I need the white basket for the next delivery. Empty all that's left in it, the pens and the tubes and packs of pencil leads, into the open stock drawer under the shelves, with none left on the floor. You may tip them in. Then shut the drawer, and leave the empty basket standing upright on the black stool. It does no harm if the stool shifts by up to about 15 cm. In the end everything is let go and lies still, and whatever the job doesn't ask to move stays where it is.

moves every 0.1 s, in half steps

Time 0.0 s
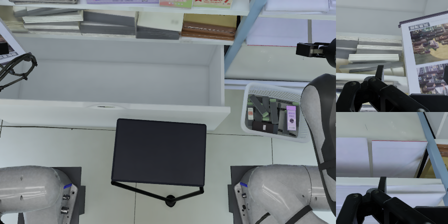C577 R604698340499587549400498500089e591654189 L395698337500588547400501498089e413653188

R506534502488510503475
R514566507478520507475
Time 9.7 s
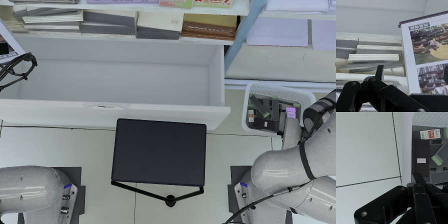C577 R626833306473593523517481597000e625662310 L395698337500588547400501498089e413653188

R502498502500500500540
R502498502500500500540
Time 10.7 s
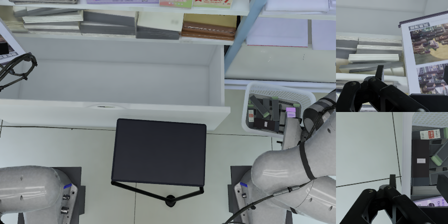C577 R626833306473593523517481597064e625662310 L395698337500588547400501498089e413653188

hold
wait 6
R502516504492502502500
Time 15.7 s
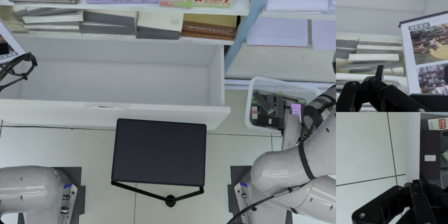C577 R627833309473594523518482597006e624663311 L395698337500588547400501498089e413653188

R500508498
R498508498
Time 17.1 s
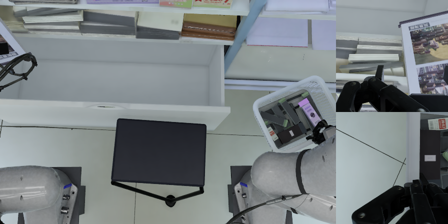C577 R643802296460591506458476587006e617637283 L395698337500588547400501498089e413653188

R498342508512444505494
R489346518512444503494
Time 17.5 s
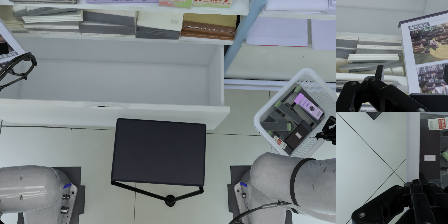C577 R641781295456589495433470568006e607628260 L395698337500588547400501498089e413653188

R449356562504444494494
R437362573500444490494
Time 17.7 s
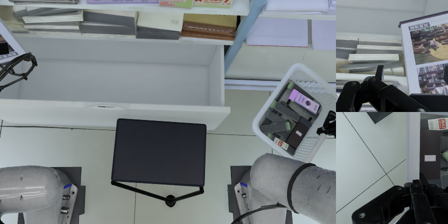C577 R636772298456589490423469555006e602627250 L395698337500588547400501498089e413653188

R420372584499444484494
R408380590497442480494
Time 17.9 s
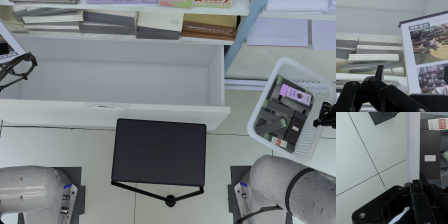C577 R629763303460590483414470542006e598627243 L395698337500588547400501498089e413653188

R396392587497442478494
R388400583497444476494
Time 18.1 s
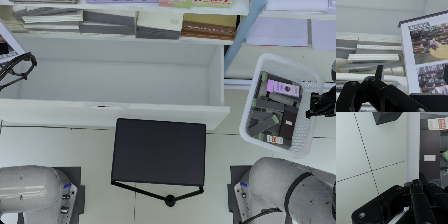C577 R620757309467591476407474527006e595627238 L395698337500588547400501498089e413653188

R382412573497444474494
R377420564499444474494
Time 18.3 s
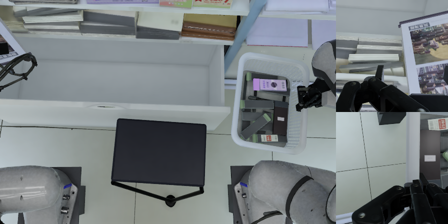C577 R611752313476593471403479512006e593628235 L395698337500588547400501498089e413653188

R371428554501444474494
R368434550503444476494
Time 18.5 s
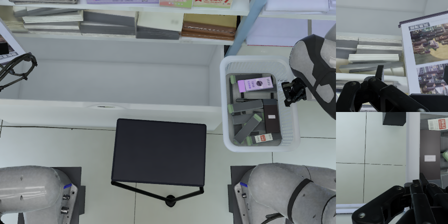C577 R601748315486594467401484496006e592628233 L395698337500588547400501498089e413653188

R364440548507444476494
R358444547509442476494
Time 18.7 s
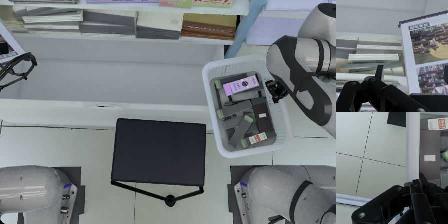C577 R591745317496594467403489480006e592628231 L395698337500588547400501498089e413653188

R350446549509444474494
R343448551511444474494
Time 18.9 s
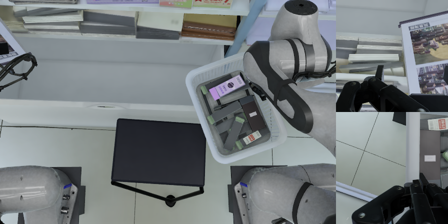C577 R580743319507595469407495464006e592628231 L395698337500588547400501498089e413653188

R339450557513444475494
R335454562513444475494
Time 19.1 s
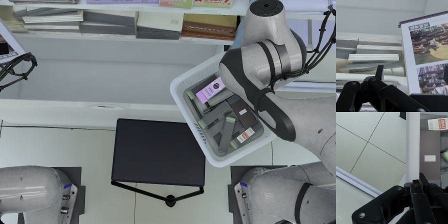C577 R569740321517595475414502450006e591628232 L395698337500588547400501498089e413653188

R329458568515444477494
R322460572515446477494
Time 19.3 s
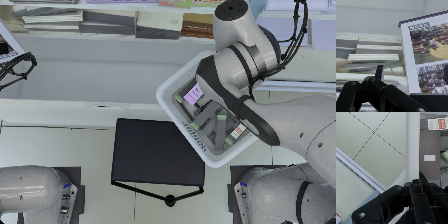C577 R559738324526595482423509437006e589627236 L395698337500588547400501498089e413653188

R318462576517446481494
R312464577517446483494
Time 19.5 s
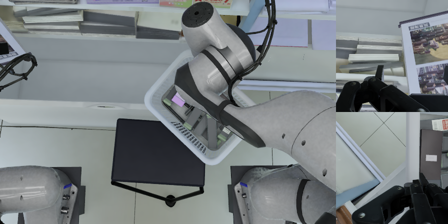C577 R548736327534594490434516427006e587627241 L395698337500588547400501498089e413653188

R310466579519446485494
R306468581519446487494
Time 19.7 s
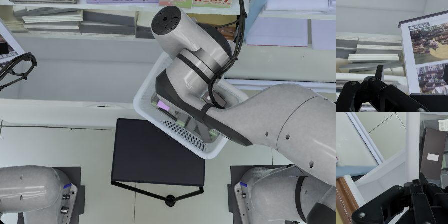C577 R537733332539592500447523418006e583626247 L395698337500588547400501498089e413653188

R306468583518444491494
R304470585518444495494
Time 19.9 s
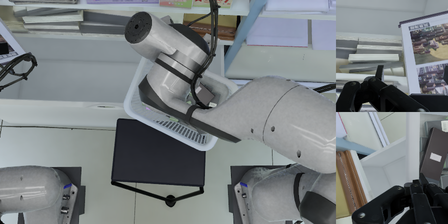C577 R525732337541590511461529412006e580627254 L395698337500588547400501498089e413653188

R308470589520444497494
R312470591522444499494
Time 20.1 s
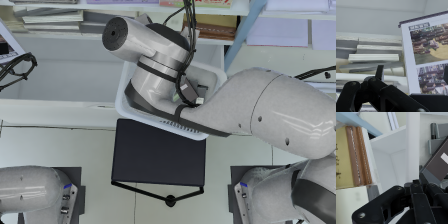C577 R515730343542588522474534410006e576628260 L395698337500588547400501498089e413653188

R328470590530448499494
R342470585536452502494
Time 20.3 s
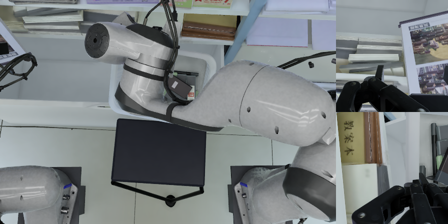C577 R506728349540585533487541410006e573629265 L395698337500588547400501498089e413653188

R375474566544464504494
R400476547550476506494
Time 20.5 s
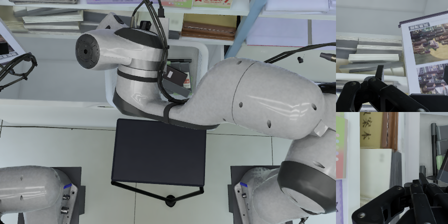C577 R500726355539580546496551414006e571630267 L395698337500588547400501498089e413653188

R423480522554486509494
R436484505558490509494
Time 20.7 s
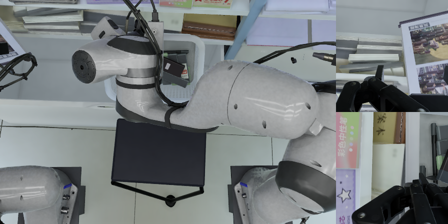C577 R498725358538573557500562421006e570630267 L395698337500588547400501498089e413653188

R444500489558492511494
R451514482558492511494
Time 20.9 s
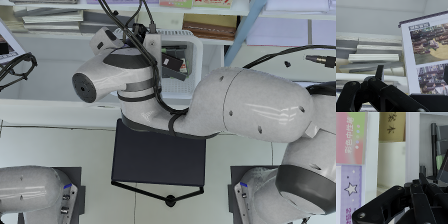C577 R497725358537564567501572431006e570630267 L395698337500588547400501498089e413653188

R455546476558494511494
R459570474558496509494
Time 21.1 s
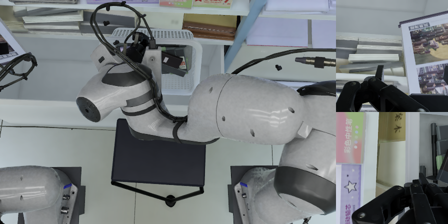C577 R497728357537554576502581442006e568631268 L395698337500588547400501498089e413653188

R457600472556496509494
R455620472554494509494
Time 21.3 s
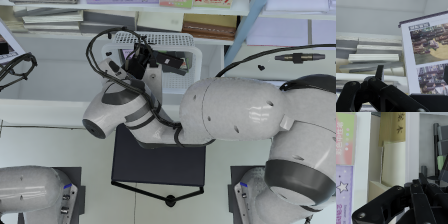C577 R497735355537542583503589454006e563634272 L395698337500588547400501498089e413653188

R451618472554494511494
R451610474554494511495
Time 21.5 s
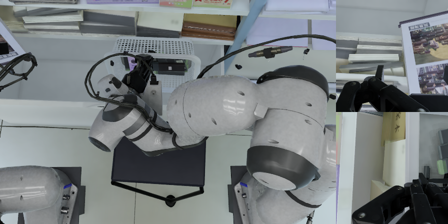C577 R497745354537531588503594465006e556639277 L395698337500588547400501498089e413653188

R451576476548494510495
R451544478542494510495
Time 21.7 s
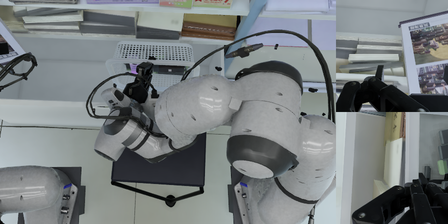C577 R498751352536521591504597475006e549644281 L395698337500588547400501498089e413653188

R449514480538494510495
R451494478536494510495
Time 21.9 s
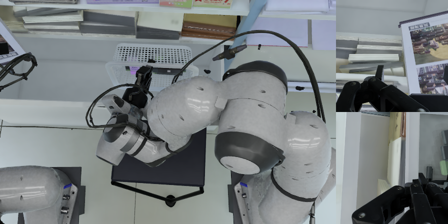C577 R497753351536514592504599483006e545648283 L395698337500588547400501498089e413653188

R453486474536494510495
R457484470536494510495
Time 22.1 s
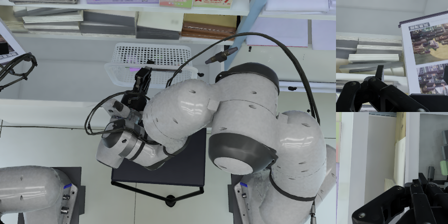C577 R496752350536507593504599491006e542650283 L395698337500588547400501498089e413653188

R460482464536494508495
R460482462536494508495
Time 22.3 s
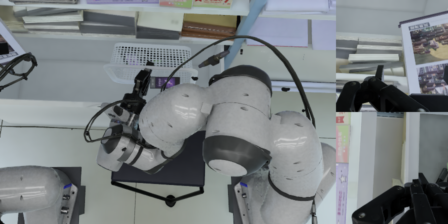C577 R496750348536500593504600498006e540652282 L395698337500588547400501498089e413653188

R460472452540492508495
R461466442546492508495
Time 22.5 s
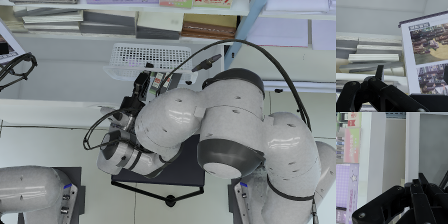C577 R496747346536491593505600508006e537654281 L395698337500588547400501498089e413653188

R461462432548492508495
R462462424550492506495
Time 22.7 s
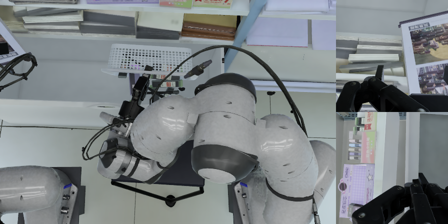C577 R495742342536480591505598520006e534656279 L395698337500588547400501498089e413653188

R463474430542492506495
R467486438536492508495
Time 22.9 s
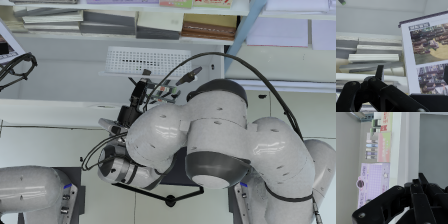C577 R494737337534470589506595530006e531659277 L395698337500588547400501498089e413653188

R472504459522492509495
R477514473512494509495
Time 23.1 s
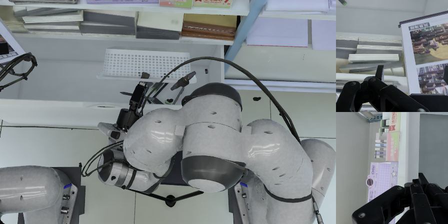C577 R493736335534465587506593536006e529660275 L395698337500588547400501498089e413653188

R481522483506494508495
R481522487504494508495
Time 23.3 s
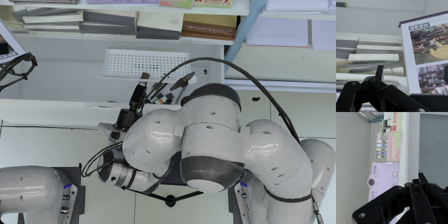C577 R493736335534464587506593536006e529661275 L395698337500588547400501498089e413653188

R481524485504494508495
R479524485502494508495
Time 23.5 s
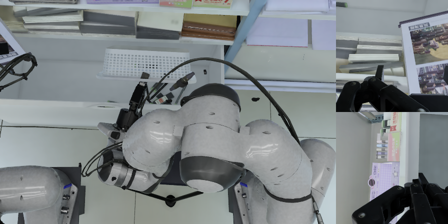C577 R493736335534464587504593537006e528661275 L395698337500588547400501498089e413653188

R481522485502496506495
R486518489
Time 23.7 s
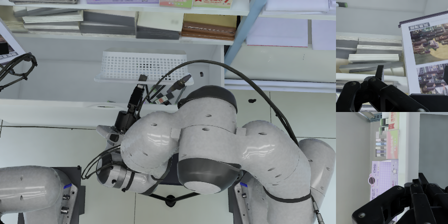C577 R491738333533464587502593537006e527663274 L395698337500588547400501498089e413653188

R494510494
hold
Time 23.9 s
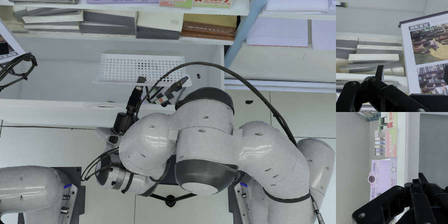C577 R490739333533464587501593538006e526664274 L395698337500588547400501498089e413653188

R506498502
R506496502
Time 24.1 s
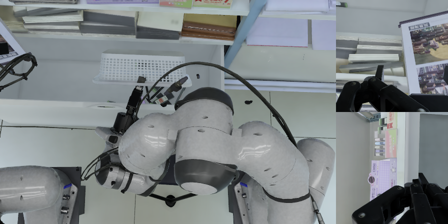C577 R490739333533464587501592538006e526664274 L395698337500588547400501498089e413653188

R504496500
R502496500
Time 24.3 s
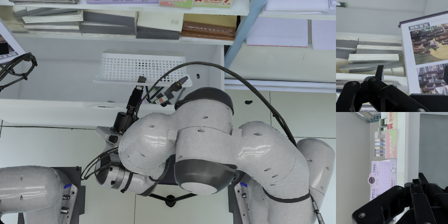C577 R491739333534464587501592538006e526664274 L395698337500588547400501498089e413653188

R502496500
R502496500
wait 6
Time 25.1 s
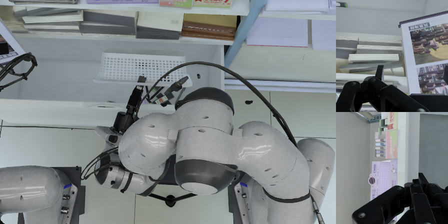C577 R491738333534464587501592538006e526664274 L395698337500588547400501498089e413653188

hold
hold
hold
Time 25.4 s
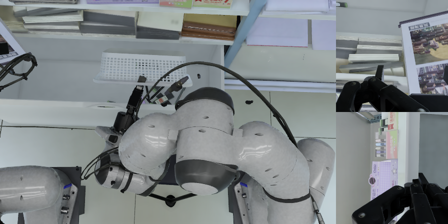C577 R491738333534464587501592538006e526664274 L395698337500588547400501498089e413653188

hold
hold
